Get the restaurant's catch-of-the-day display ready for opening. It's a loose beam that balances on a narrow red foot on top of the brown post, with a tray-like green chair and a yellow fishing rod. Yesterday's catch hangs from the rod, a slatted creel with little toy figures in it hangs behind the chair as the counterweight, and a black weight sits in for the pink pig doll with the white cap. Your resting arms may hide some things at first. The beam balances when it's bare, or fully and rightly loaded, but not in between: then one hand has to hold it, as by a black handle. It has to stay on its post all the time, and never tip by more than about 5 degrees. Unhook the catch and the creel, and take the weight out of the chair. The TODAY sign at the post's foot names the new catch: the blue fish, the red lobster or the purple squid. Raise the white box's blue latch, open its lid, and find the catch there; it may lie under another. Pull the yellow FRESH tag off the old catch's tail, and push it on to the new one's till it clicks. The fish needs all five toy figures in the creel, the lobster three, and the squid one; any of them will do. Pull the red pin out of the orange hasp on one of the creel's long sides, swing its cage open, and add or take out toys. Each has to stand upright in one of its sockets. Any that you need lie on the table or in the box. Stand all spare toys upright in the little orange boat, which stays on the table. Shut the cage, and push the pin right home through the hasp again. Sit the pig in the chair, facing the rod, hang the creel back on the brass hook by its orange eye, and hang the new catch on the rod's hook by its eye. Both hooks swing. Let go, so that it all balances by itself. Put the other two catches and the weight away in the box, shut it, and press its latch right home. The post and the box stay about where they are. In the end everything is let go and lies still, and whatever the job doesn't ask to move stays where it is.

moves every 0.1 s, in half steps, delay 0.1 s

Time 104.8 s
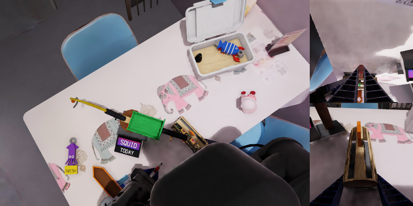C576 R544747267442550565575500566064e618654204 L499746240536585539424502565012e441675154

L444532426510480496490
L465532454504488500490e513462456
L488526482e517498485
L499510504502500501516
L497504503500500500516
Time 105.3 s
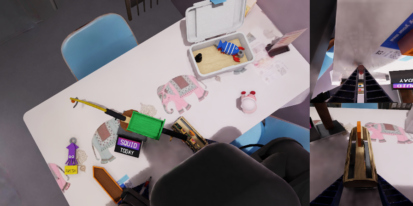C576 R544747267442550565575500566064e618654204 L490752228532582547417500556013e443663139

L499498504500500500513
hold
hold
hold
hold
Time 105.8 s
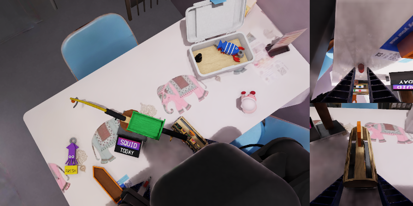C576 R544747267442550565575500566064e619654205 L490753228532582547417500556027e442663139

hold
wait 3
R503492503478500523490 L494486489
R507484505458500546490 L487470480
R508484507453496552490 L485464473
R506484507453496552490 L485462473
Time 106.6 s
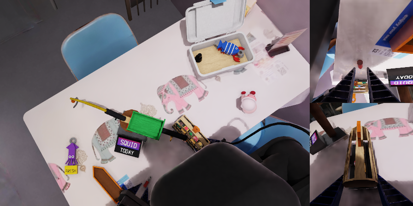C576 R545745268432548556573530562064e628653220 L488748226532582547417500556027e441659138

R507488509459496548490 L492478482
R507490509462496545490 L500494494
R506494507471496534490
R505498504482496523490
R501500503490498513490
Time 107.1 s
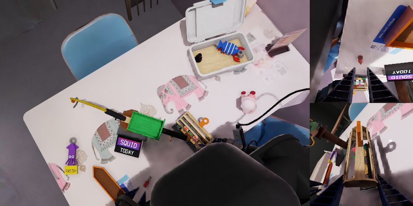C576 R548742270415534541551575543064e633654251 L486745223532582547418500557027e438654136

R499500502496498505490
hold
hold
R498500499500498500530
R498500499500498500530
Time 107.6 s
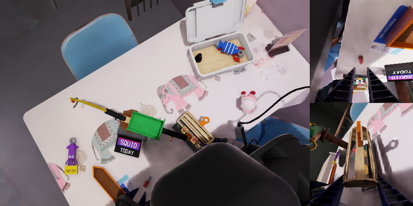C576 R548742270414532539547578541068e632655253 L486745223532582547417500556027e438654136

R496496500502498501521
R495496502
hold
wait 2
R500500500520500478500
R501498503539500455500
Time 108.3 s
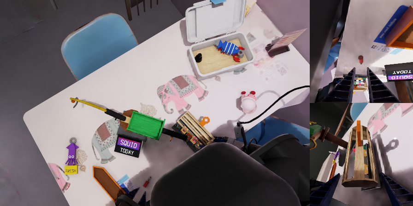C576 R548743270415534539550574545092e633654252 L486745223532582547417500556027e438654136

R499490497532494446500
R496494500522492446500
R495488502513494467500
R499488504502496473500e468484358
R502496505494492465500e414506300
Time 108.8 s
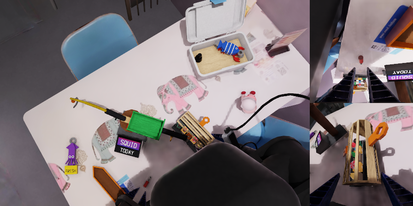C576 R547743269430558543569537563092e634646230 L486745223532582547417500556027e438654136

R507492514498498478465e431508360
R512490513502502490465e464502438
R508496507501502498478
R502498505500502500489
R500498504500502500490
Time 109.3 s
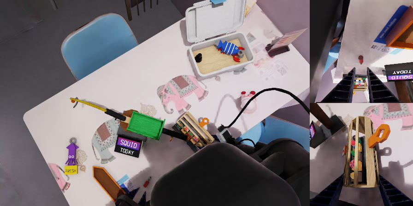C576 R548743269437567539571530564069e625647208 L486745223532582547417500556027e438654136

R500498504502500501490
R501496503
Re496500494
Re494502493
hold
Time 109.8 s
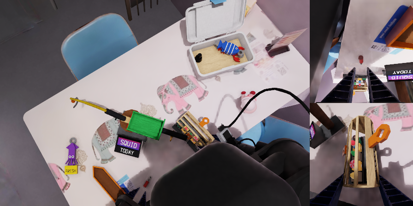C576 R548743270437566540571530564069e625647208 L486745223532582547417500556027e438654136

hold
hold
hold
hold
hold
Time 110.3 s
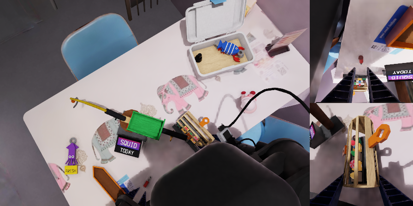C576 R548743270437566540571530564069e626646212 L486745223532582547417500556027e438654136

R504498506480500522490e588470679
R494504504470502531490e599472770
R509504504474494528490e558466797
R529508507484494513490e511470692
R522506504486494514490
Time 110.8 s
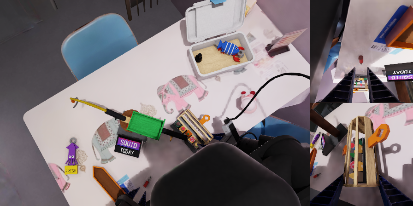C576 R548742271426559531565552556069e637642249 L486745223532582547417500556027e438654136

R506502500484498517490
R512506507480496522490
R510506506481498520490
R512508507489496511490
R510504506501498498514
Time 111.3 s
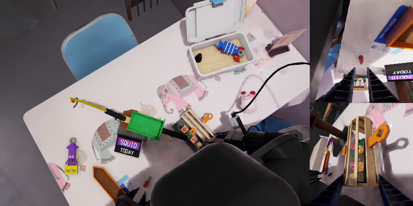C576 R550742272415549521553571546069e634642267 L486745223532582547417500556027e438654136

R512504509512500487511
R510510508516500483500
R510516506516500481500
R510518508516500483492
R509518506514502482492
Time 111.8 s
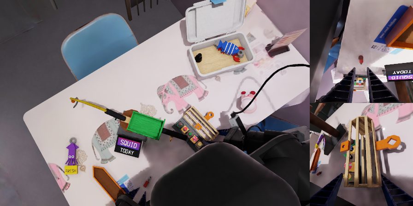C576 R553744275422556527560558555077e635641264 L486745223532582547417500556027e438654136

R512520509512502486493
R512520509508502490500
R510516506505500493500
R506508502
R504504500
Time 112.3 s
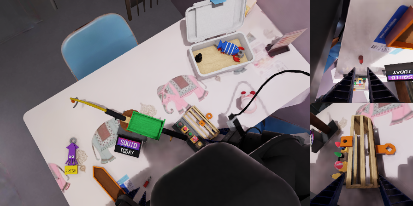C576 R555748277427561532566547559070e637643257 L486745223532582547417500556027e438654136

R504504500
R504504500
R504504500
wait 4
R512498496500502496500
R525496493501502492500
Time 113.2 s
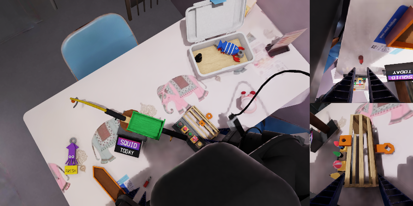C576 R556748277428562532566546559070e637642257 L486745223532582547417500556027e438654136

R516496493502502494471
R505498498501500498471
R497498501499500502483
R497498501500500500489
R499498502500500500489
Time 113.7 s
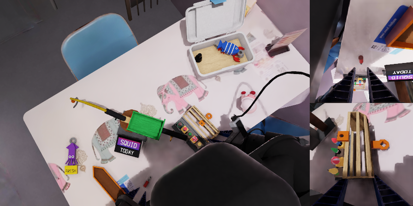C576 R559748275430564533568544559052e637640255 L486745223532582547417500556027e438654136

R497498501499502502489
hold
hold
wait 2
R479500487500480500490 L492492510509528506510
R460500475500460500490 L486484520516558513510
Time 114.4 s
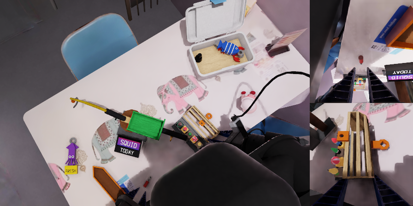C576 R558748275430564531567544560052e637640257 L487744223534582547420499559029e436653138

R450500480501444498490 L476486527522568520505
R447498487500436500490 L483486527525566519500
R448498501502434501490 L487490523525566519500
R455502506503442499490 L489492522527564519500
R472502510503460499490 L490496513514536512500e481488536
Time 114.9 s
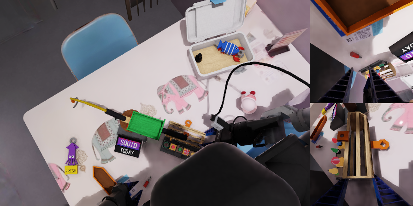C576 R544748271423563493529545585052e626640282 L484741228548579539469474591036e417645159

R470502510503456499490 L493496512514536512500e489492528
R458502507501444498490 L497494512526554517500
R451500509503448499490 L496494516530560521500
R460500510504456500490 L497496514528560522500
R467502502502464501490 L498496510528562522500
